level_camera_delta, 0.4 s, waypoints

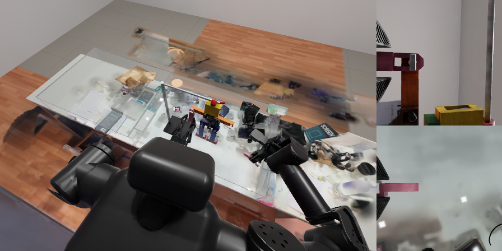R 361 867 296, -17 98 13, 64 1 77, 20. L 8 688 448, 42 -34 84, 90 0 -44, 35. Camera 894, 0 86 51, 100 0 0

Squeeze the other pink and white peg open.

R461457501529507532480 L444530477494518511533
